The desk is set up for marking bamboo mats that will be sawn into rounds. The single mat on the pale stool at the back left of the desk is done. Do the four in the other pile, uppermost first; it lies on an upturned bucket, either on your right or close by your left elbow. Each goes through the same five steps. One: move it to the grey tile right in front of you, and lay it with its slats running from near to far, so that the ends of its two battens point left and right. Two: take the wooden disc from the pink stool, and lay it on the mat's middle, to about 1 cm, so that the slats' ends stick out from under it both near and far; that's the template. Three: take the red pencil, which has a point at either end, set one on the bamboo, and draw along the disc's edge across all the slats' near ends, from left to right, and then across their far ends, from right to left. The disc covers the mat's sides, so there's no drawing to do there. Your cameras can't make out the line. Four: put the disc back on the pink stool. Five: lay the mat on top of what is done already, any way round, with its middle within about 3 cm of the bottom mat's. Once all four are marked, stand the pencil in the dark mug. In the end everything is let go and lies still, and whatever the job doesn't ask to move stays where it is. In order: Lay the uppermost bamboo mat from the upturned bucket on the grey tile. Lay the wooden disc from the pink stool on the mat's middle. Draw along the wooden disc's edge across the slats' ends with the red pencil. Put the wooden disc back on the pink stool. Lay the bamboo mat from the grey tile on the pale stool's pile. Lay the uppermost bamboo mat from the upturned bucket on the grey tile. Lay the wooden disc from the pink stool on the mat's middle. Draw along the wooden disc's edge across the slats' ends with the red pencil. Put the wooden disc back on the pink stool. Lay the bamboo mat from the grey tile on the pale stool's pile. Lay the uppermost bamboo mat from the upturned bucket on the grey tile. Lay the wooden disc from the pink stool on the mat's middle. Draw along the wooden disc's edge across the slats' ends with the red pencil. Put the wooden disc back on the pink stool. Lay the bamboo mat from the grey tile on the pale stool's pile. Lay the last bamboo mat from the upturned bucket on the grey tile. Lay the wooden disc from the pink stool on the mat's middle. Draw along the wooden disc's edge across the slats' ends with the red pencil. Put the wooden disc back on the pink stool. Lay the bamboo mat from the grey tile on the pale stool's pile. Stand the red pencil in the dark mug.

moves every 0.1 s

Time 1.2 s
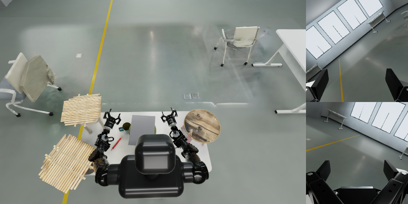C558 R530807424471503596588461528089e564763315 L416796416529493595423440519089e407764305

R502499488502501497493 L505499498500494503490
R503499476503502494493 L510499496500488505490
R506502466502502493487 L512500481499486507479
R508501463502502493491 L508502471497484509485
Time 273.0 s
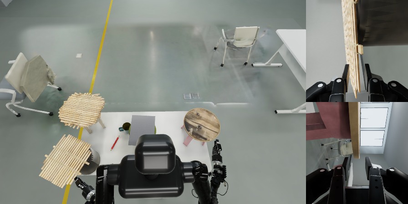C558 R628794347520505598501400504031e579758242 L364797278421521558484402513028e439735215

L500502502
hold
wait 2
L495499503503500503500
L489499505504500505500
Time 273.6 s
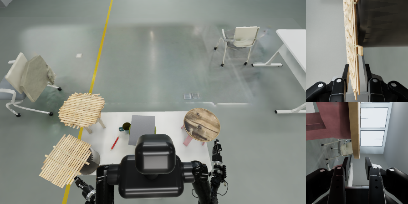C558 R628794347520505598501400504031e579758242 L363797279421518559486402511028e440737216

L488500506504499504500
L489500506503500502500
L494499504501500501473
L497499502500500501473
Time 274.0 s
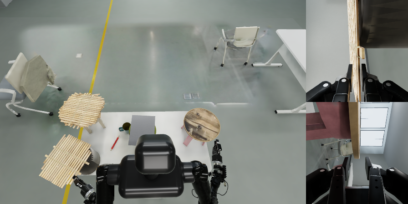C558 R628794347520505598501400504031e579758242 L359797281420514559489401508013e440741218

L499499501500500500484
L499500500500500500493
L499500500500500500493
L499500500500500500493
L499490500500500501493
L500480500501500502493
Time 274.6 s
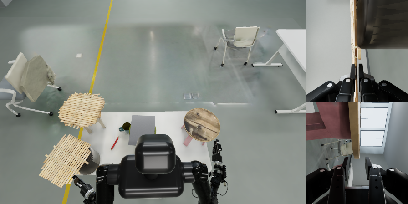C558 R628794347520505598501400504031e579758242 L359794281420513559490401508008e440740217

L500473499
L499472499502500502493
L499469503503500504493
L500469508503501504493
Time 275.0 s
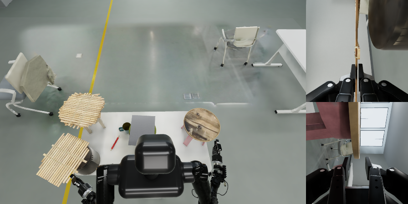C558 R628794347520505598501400504031e579758242 L359784283420508560493400505008e441735215

L500468511503501505493
L500469512503501505493
L500471512503501504494
L500473511503501504493
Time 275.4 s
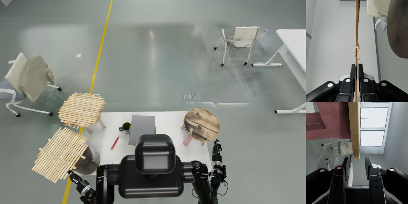C558 R628794347520505598501400504031e579758242 L359773287421502561498400502008e442732215

L500483506502501502493
L500493502
L499498500
L499498500
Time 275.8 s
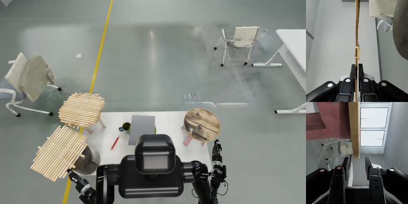C558 R628794347520505598501400504031e579758242 L359770288421500562500400500008e442731214

L500498500
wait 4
L505498511500504500494
L510497522500509500494
L516497530501513500494
L518498533501514500494
